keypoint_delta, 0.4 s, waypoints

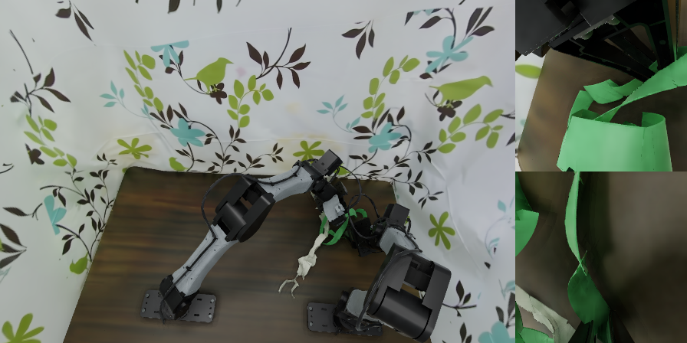R 305 881 338, -27 85 44, 30 51 -81, 10. L 300 841 399, 72 62 -31, -70 65 -31, 9. Camera 898, 1 84 55, 100 -2 0

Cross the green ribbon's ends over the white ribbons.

R495495501499502494493492511 L500500500507493502494505496
